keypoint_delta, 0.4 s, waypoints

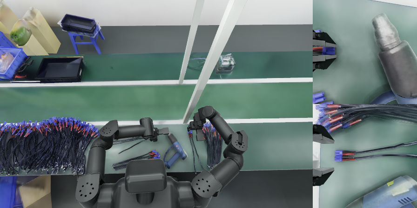R 292 1170 398, 0 100 0, -100 0 -4, 50. L 0 1256 354, 17 99 3, 13 1 -99, 16. Camera 1274, 1 88 47, 100 -1 0

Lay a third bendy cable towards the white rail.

R500500500504500501495500500 L500500500498500512502500486
